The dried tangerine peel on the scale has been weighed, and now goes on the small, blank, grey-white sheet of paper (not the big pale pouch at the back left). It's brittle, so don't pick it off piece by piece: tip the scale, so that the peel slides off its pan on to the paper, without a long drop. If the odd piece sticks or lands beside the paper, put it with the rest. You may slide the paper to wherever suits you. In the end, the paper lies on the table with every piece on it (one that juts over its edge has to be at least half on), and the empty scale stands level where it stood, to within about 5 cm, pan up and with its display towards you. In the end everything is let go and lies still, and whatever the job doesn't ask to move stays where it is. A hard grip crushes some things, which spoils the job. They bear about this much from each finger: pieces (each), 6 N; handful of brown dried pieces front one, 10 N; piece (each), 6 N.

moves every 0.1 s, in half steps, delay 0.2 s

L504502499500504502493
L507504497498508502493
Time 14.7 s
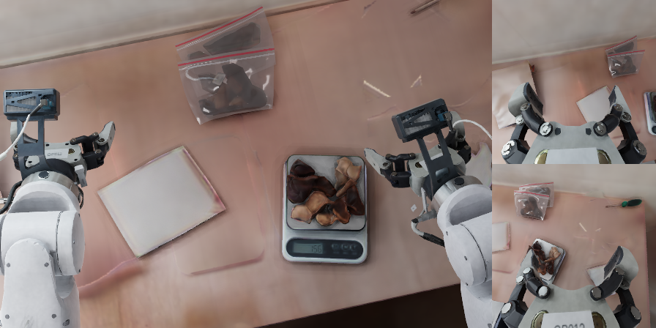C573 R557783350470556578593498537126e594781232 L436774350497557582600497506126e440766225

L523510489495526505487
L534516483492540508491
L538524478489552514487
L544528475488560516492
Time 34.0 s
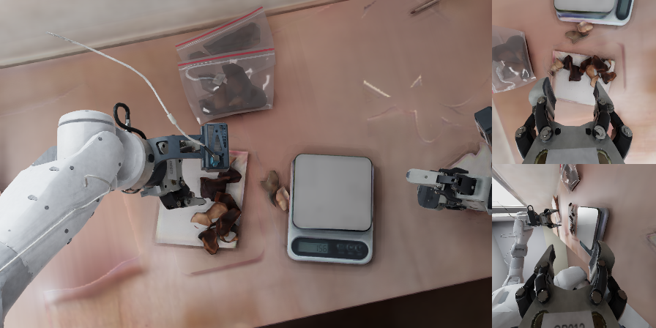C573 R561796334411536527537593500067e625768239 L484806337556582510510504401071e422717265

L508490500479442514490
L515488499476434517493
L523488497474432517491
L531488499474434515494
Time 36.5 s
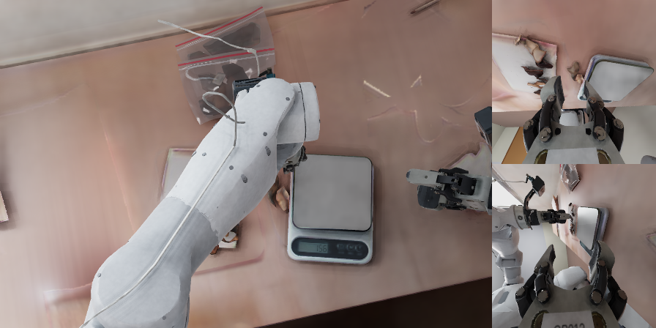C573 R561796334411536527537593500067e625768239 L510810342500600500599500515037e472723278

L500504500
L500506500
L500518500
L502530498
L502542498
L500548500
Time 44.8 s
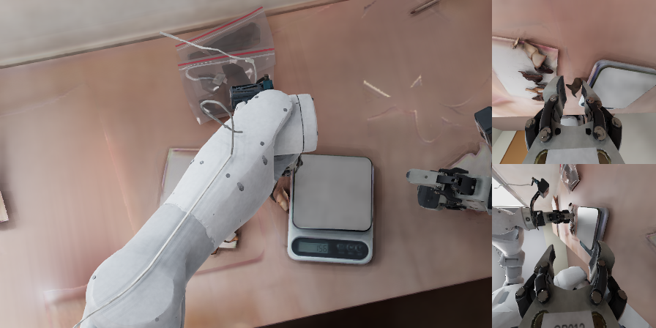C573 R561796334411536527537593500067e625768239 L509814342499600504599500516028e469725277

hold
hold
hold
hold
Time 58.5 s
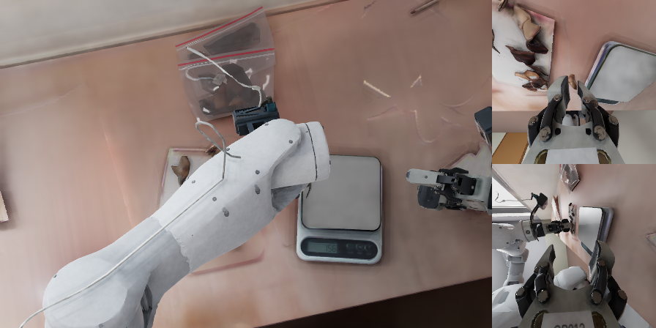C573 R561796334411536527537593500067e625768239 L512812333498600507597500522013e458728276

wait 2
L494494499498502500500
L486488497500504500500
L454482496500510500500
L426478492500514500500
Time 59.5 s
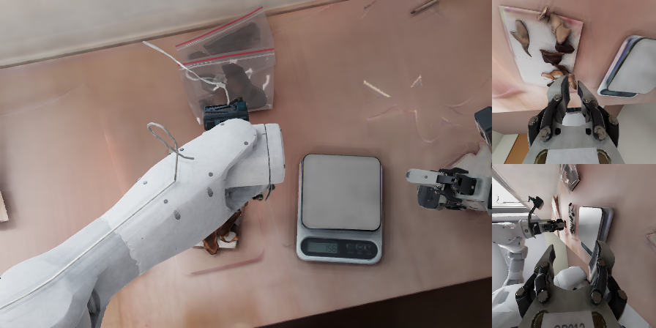C573 R561796334411536527537593500067e625768239 L493808331500600507599499511013e441724273

L410544491500516502500
L426560490500514500500e470530471
L461552491498510500500e488530481
L481534494
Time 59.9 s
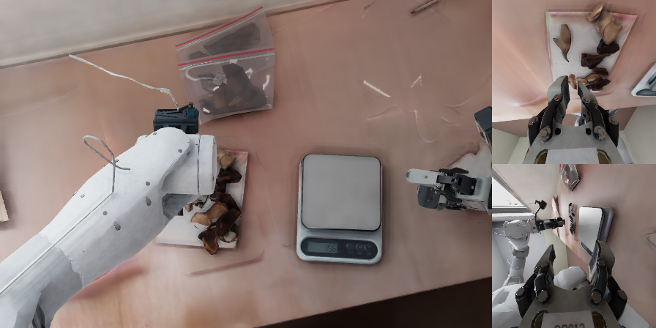C573 R561796334411536527537593500067e625768239 L475815330500600508600500498013e430724268

L498514500500502500508
L500506500500500500508
L500502500500500500505
hold
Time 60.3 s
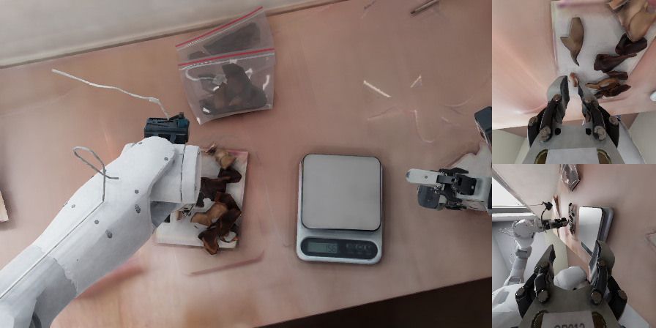C573 R561796334411536527537593500067e625768239 L472819329501600507600499497020e429727266

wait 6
L500492502502500500500
L500486502504502501500
L492454500513506499520
L486426499519510498520
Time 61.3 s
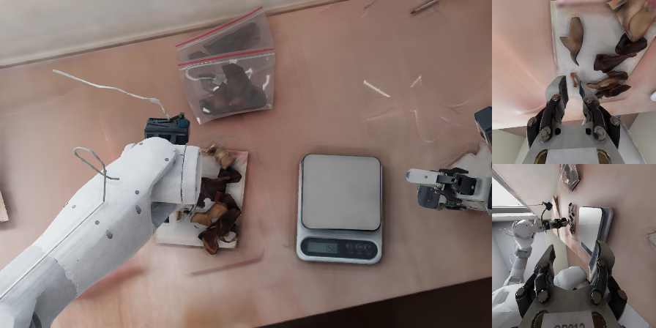C573 R561796334411536527537593500067e625768239 L473819329501600508600500497020e426726265

L464404496525512497523
L451396491529516496512
L425406486529514496517
L416418480528516496511
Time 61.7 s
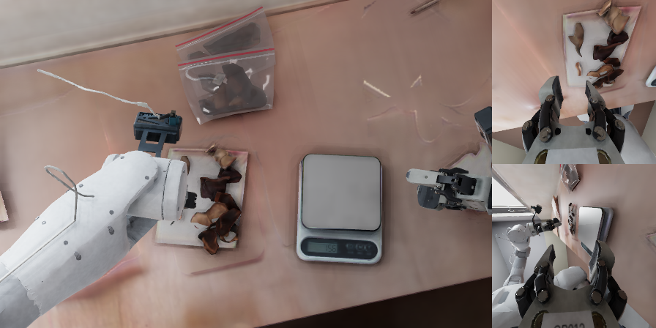C573 R561796334411536527537593500067e625768239 L466802329504597524599499488048e414720256

L413440479521512496507e432476399
L416454480519508498500e449484407
L448474485511504498500
L470488487504502499500
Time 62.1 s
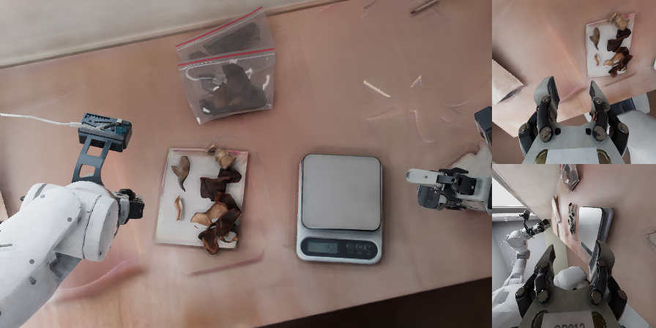C573 R561796334411536527537593500067e625768239 L449789326509592539598499479059e401713240

L493494494
L497498497
hold
hold
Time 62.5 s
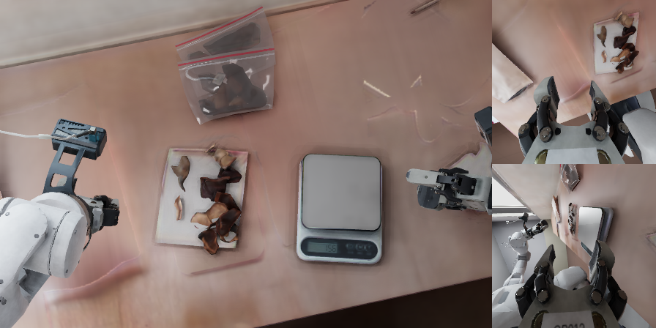C573 R561796334411536527537593500067e625768239 L445788324509591541598500478059e398712234

L507500504500502500490
L512502509500504500490
L532506530498514502484
L547508549497522503489
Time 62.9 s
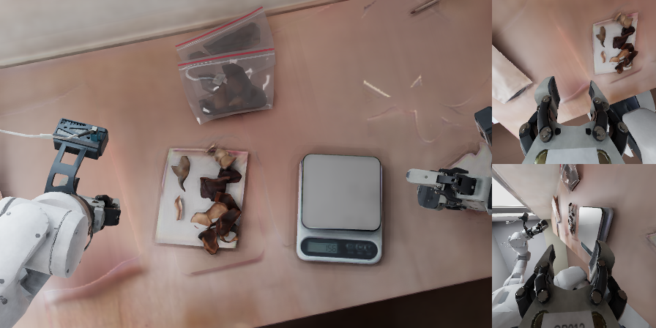C573 R561796334411536527537593500067e625768239 L447788325510591541597499477051e399713237

L566514566497528503484
L570520573495532503489
L574528574493534503484
L570532575495534505489
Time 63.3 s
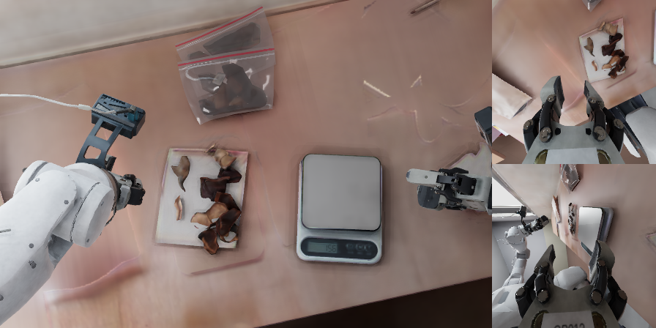C573 R561796334411536527537593500067e625768239 L460791336517592536591500458032e407715249

L567542570495536505484
L565550567495536505489e601530571
L559566560495530505487e611538561
L558580552493526503492
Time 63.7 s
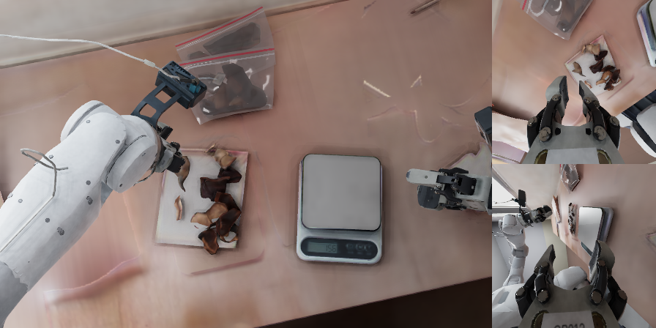C573 R561796334411536527537593500067e625768239 L474798350523594527575501434014e425720265

L539590535496514501500
L520590523
L500566508
L498538502
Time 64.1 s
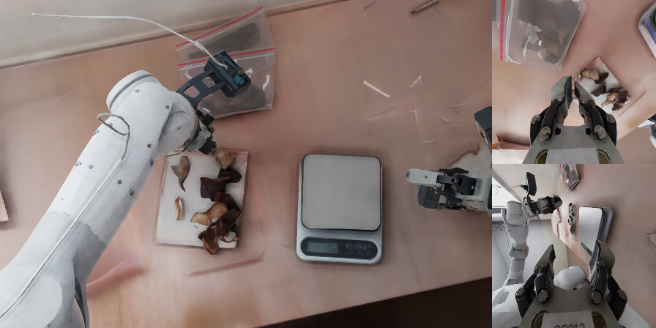C573 R561796334411536527537593500067e625768239 L484814358526594522567499425002e444726274

L496514499
L497506493
L503502486
L502502482
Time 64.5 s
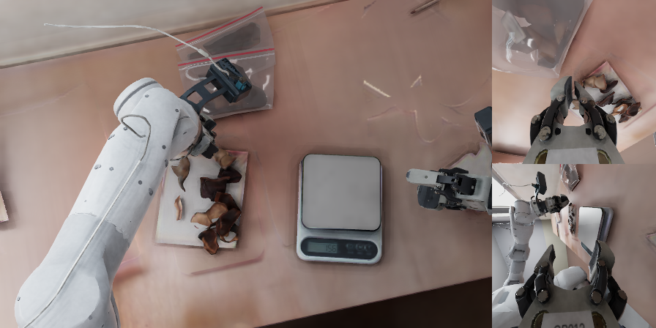C573 R561796334411536527537593500067e625768239 L485819358525594522567499426002e450729274

L505502479
L507500477
L506500481
L505500489
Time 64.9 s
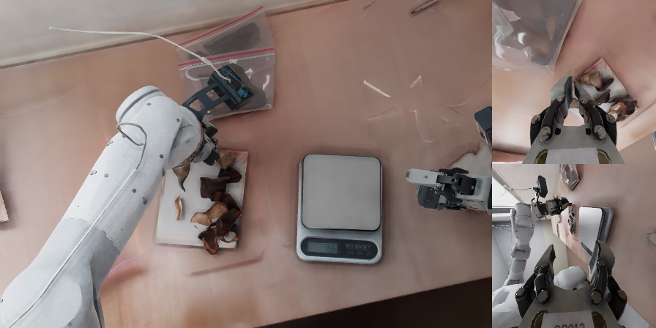C573 R561796334411536527537593500067e625768239 L485819354524594522568500426002e445729273

L501500494
hold
hold
hold
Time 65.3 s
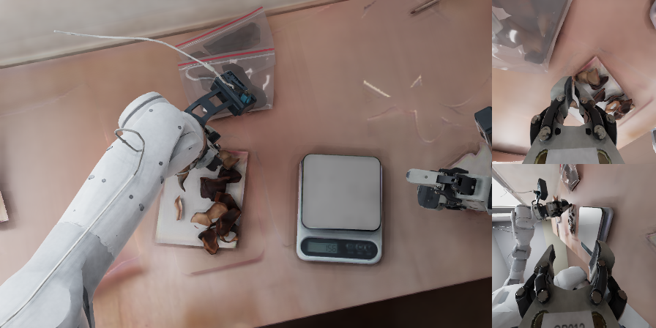C573 R561796334411536527537593500067e625768239 L486819353525594522567500426002e443729272

L498494500
L498488500
L490458500502498498500
L484430499505496497500
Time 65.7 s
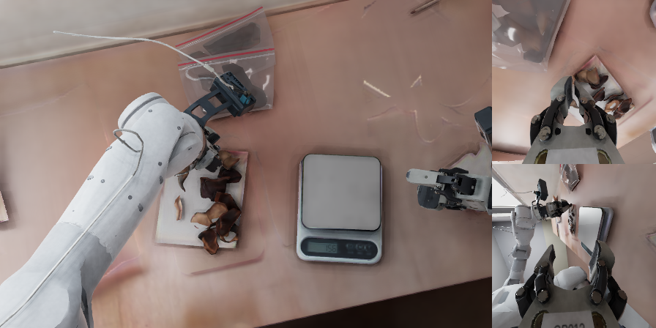C573 R561796334411536527537593500067e625768239 L486819353525595521567499426002e441729272

L464412486507494495529
L455408472508496493529
L436420457505496495529
L431430452505496495514
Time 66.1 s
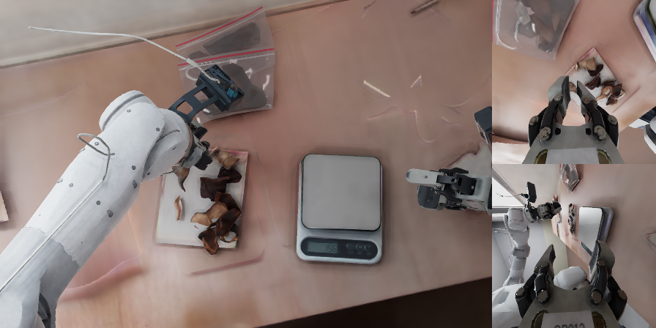C573 R561796334411536527537593500067e625768239 L481806350526593525570499429019e430724268

L424446445505496495517e414486424
L421452440505496495511e420488415
L429468441505496497506
L436476447
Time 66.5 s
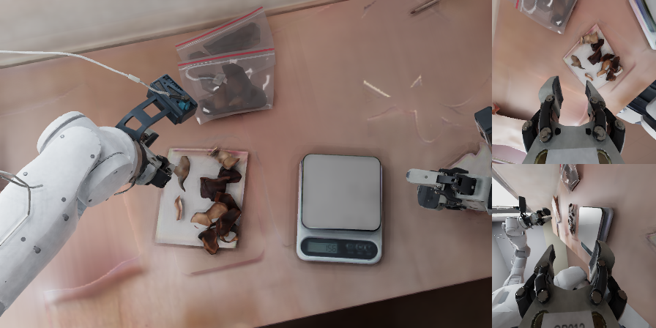C573 R561796334411536527537593500067e625768239 L464792339528591529573499431048e411719253

L463486465
L479492483
L497496493
hold
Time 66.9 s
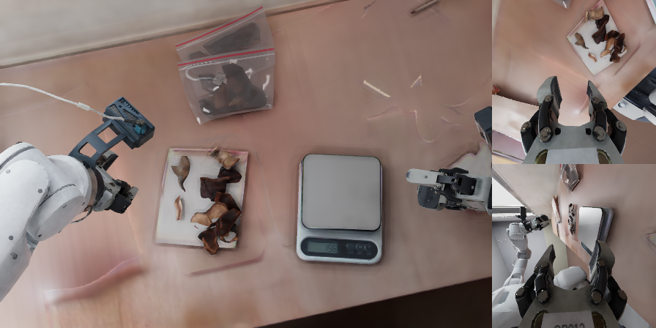C573 R561796334411536527537593500067e625768239 L455789331528591530573500432049e403716243

hold
hold
hold
hold
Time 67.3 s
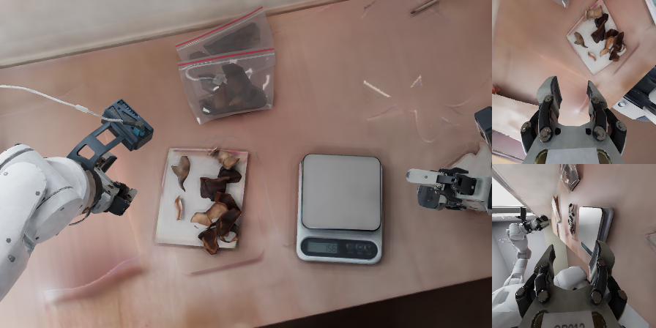C573 R561796334411536527537593500067e625768239 L454789331528591530573500432049e402716243

hold
hold
hold
hold
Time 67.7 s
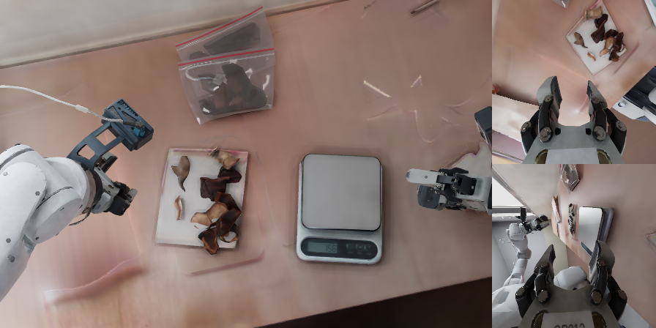C573 R561796334411536527537593500067e625768239 L455789331528591531573500432049e402716243

hold
hold
hold
hold
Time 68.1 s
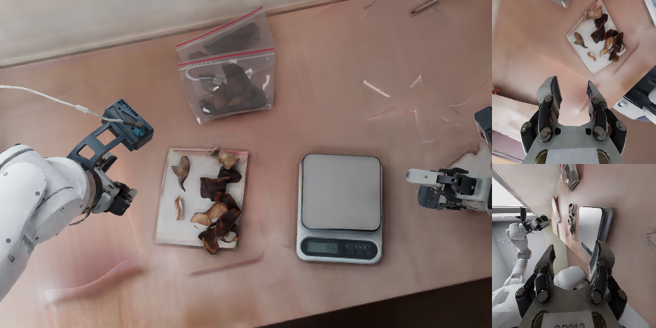C573 R561796334411536527537593500067e625768239 L455789331528591531573500432049e402716243

hold
hold
hold
hold
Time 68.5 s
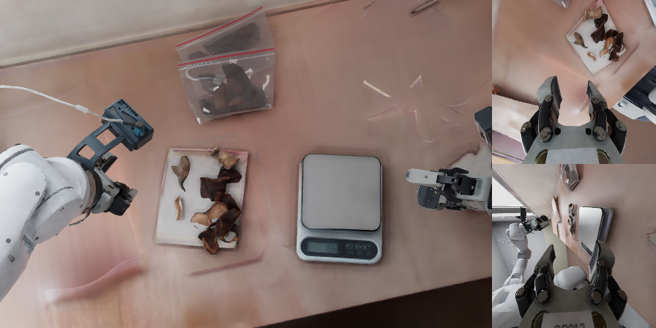C573 R561796334411536527537593500067e625768239 L455789331528591531573500432049e402716243

done
